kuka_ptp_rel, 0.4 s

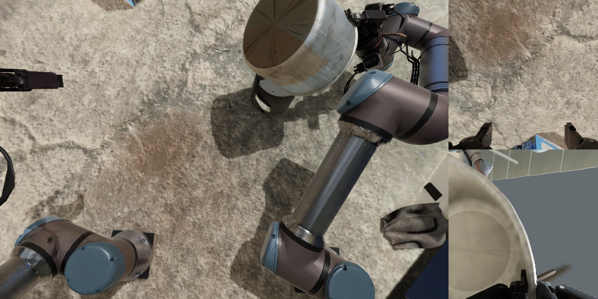R joints 66 -22 42 41 -56 -136, 635 -278 350, -12 69 72, 12 -71 70, 4. L joints 73 -127 111 -103 -82 -16, 369 364 436, 51 -2 -86, -2 100 -3, 87. Camera 149 -18 830, 26 4 -96, 7 -100 -2

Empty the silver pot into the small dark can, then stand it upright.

R: PTP_REL {A1 -0.01, A2 1.99, A3 -0.19, A4 0.99, A5 -2.36, A6 -1.14}
R: GRIP(0.3)
